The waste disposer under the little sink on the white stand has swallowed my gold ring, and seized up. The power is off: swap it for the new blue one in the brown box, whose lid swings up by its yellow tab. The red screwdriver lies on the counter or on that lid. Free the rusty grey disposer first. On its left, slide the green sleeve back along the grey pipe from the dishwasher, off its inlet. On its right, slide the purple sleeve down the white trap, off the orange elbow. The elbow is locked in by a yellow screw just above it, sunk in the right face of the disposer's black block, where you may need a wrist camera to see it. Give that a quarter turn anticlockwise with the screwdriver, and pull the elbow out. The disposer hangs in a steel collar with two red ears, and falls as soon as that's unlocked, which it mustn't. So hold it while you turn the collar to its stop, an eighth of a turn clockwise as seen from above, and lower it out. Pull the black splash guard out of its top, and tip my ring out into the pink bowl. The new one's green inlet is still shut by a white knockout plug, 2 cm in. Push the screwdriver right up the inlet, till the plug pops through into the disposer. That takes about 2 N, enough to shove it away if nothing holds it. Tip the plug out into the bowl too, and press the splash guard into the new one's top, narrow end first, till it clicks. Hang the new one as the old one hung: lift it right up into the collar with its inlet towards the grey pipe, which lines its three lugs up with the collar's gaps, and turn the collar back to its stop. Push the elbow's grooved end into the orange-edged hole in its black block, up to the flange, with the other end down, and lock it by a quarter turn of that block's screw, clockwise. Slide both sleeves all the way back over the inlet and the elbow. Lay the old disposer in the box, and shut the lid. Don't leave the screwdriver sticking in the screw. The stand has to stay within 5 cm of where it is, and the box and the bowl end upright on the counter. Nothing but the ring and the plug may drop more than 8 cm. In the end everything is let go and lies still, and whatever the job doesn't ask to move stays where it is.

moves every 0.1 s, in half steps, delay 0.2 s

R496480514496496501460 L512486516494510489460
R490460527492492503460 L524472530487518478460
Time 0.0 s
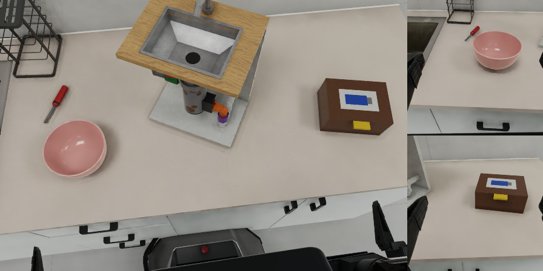C566 R589635281490500600599503510104 L419636257482505598598500518104

R473444559484486502460 L537464562475526466460
R459440583478484499478 L544462585468530457471
R449460600474484498491 L537480607460524456484
R432476603476482496500 L554496615460530458495
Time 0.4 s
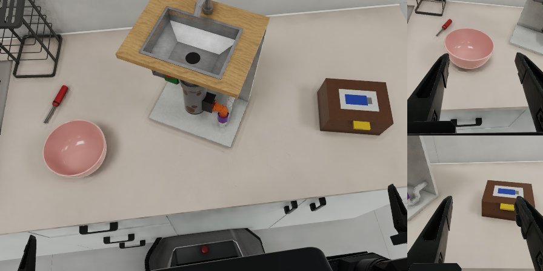C566 R586624290484507599599505516050 L426630267503520598598478502047

R416500601477482495500 L556518615459526460500
R416510601479486495500 L554530613461522460500
R408528592481484493500 L554538611465518461500
R408538588483486493500 L554538613469516461500
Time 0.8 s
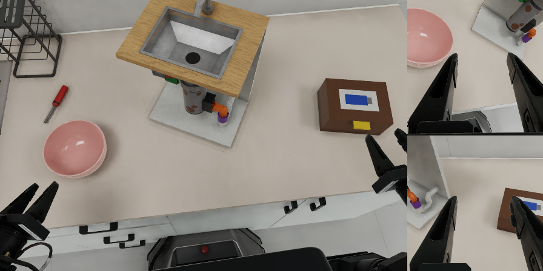C566 R572620310475519595597507525049 L437631289530540587586449494043

R404554577483488493500 L556536613473516462500
R403560571485488492500 L554532613478514460500
R401572556485488492500 L554528613482512457500
R404578550487490492500 L554526615486512458500
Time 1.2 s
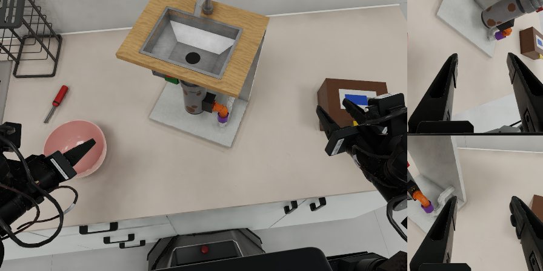C566 R555627325468529590595506531049 L449637311552543574566425497043

R403588538489488492500 L554524615491516454500
R406594533489490492500 L553518617491518450500
R410602521489490490500 L552530613489524450500
R413604513489490490500 L555540607491530450500
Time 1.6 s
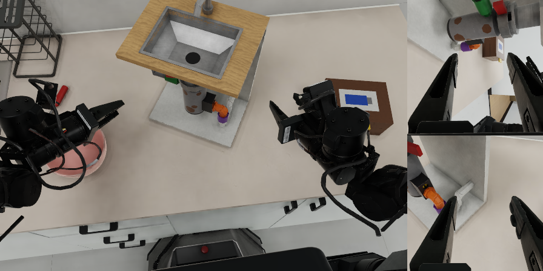C566 R538642334464536586593505536049 L460640333572527564536407499043

R419610504489490490500 L543554579490528460500
R423610499491490491500 L531558553490524472500
R438596493493492491500 L514532526496512487500
R453580489495494493500 L502508512
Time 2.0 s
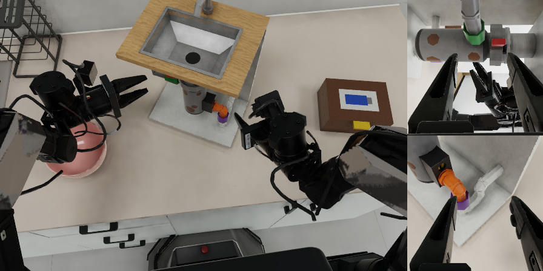C566 R522660336461542582591502542049 L470649349588507546506400504043

R475542492 L499492504
R488514496 L500492502
R494500499 L500494502
R496496499 L500494502
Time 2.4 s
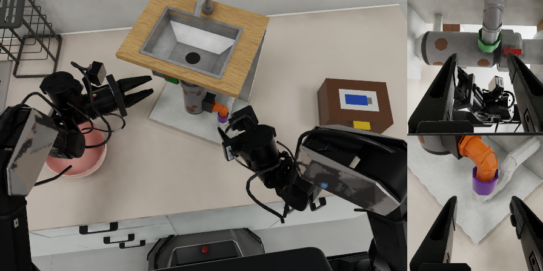C566 R517671335461546580590500544049 L470651350589506545505400503043

R496494499 L500494502
R496496499 L500496500
R496498499
hold
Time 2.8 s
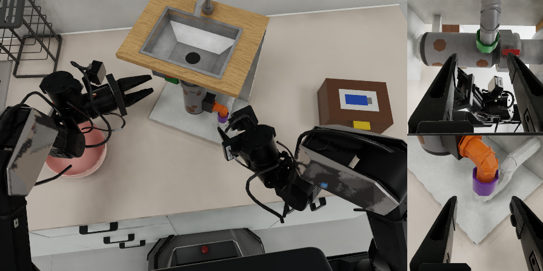C566 R517671335461546580590500544049 L470650350589506545505400503043

hold
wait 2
R498504512 L513498508
R495510523501500496500 L526498516498500498500
R490518537 L543498525
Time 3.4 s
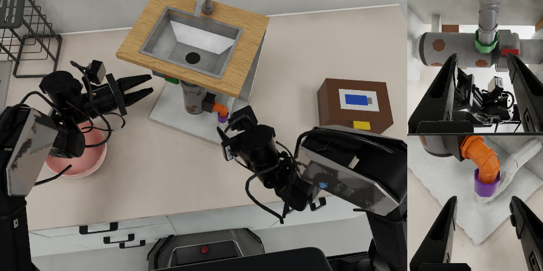C566 R516670336460545580590501544049 L471649351589505545505400502043

R490522541 L552504528496502497500
R490524537499500496500 L549506523
R491524531 L541506520
R496518516 L520506513
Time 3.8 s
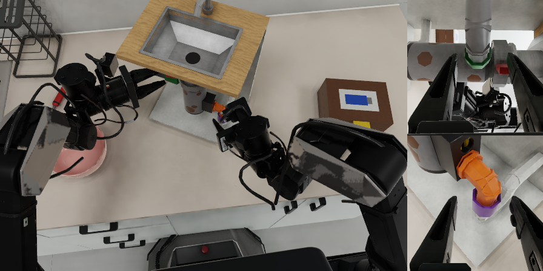C566 R513672343461545581590499544049 L480648355590504544503400502043

R501512506 L507506505
R502506500 L500508502
R502506500 L497508504
R502506500498500498469 L497508504498498500475
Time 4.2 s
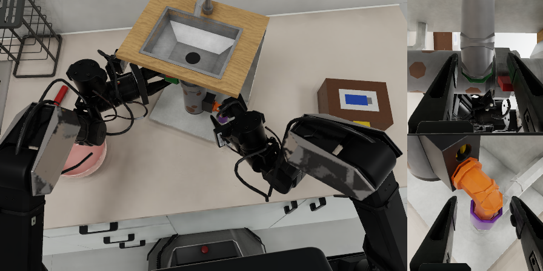C566 R512674345462545581590499544049 L483648356590504543503400502043

R502506500498500498469 L500504502500498500475
R502504500498500500483 L500502500500500500487
R502502500500500500491 L498500502500500500493
R502502500500500500491 L498498502500500500493
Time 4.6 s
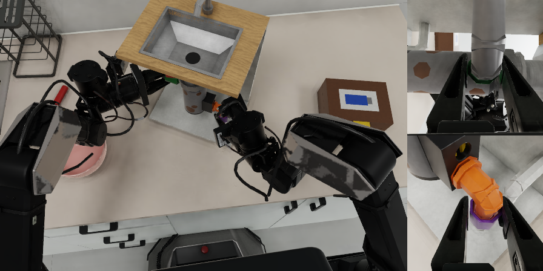C566 R513674345462545581590498544028 L483649357590504544503400504026

R502502500498500500491 L500498500502500500493
hold
hold
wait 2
R502512500
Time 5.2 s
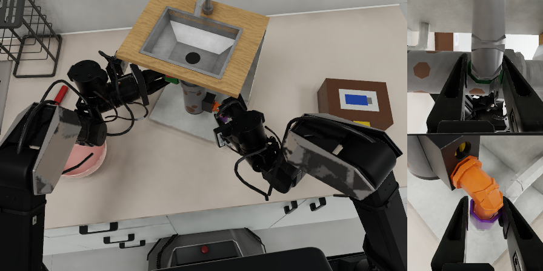C566 R513674345462546580590499544028 L483649357590504544503400504026

R502522498
R502530500 L491500505
R502530500 L483500506
R502522500 L483498508
R502512500 L483498508
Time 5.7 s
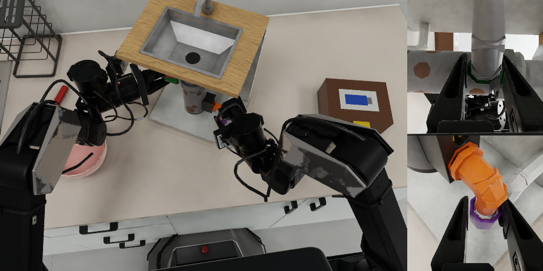C566 R513678345462546580590499544028 L482649357590504543503400504026

R502512498 L483500506
R502512498 L485500506
R502512498 L485500506
R502512500 L483500508
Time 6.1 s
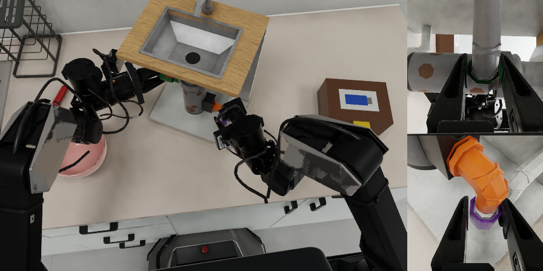C566 R513678345461545580590499544028 L479649358590504544503400503026

R502512500 L483500508
R502512498 L485500506
R502512498 L485500506
R502512498 L487498506
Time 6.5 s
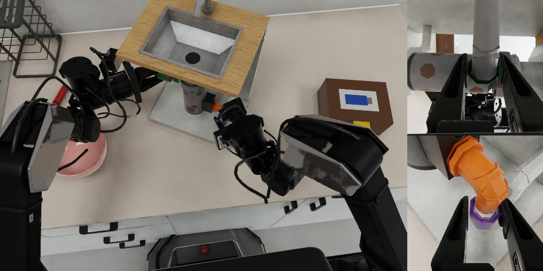C566 R513678345461545580590499544028 L478649358590504543503400504026

R502512498 L485498506
R502512500 L485500506
R502512500 L487500506
R504512499 L487500504
R502512498 L487500504
R502512500500500498518 L487500504502496502514
R502512500500500498518 L487500506502496502513
R500506498500500498511 L493500503498498500508
R496494497 L507500497
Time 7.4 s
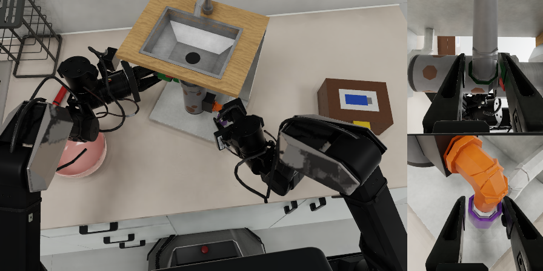C566 R513681345462547580590498544043 L475649360589504545504400502037

R496494499 L509500495
R498496500 L507500497
R498496500 L504500499
hold
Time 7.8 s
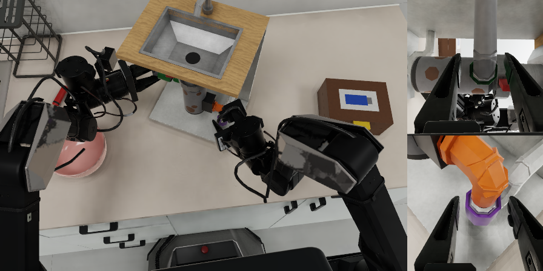C566 R513681345462546580590498544044 L476649359590504544504400502037

R507488483 L481498489
R513476468 L461496478
R542464464498504500500 L423504491507490509500
R569456468496508499500 L394514507513480520500
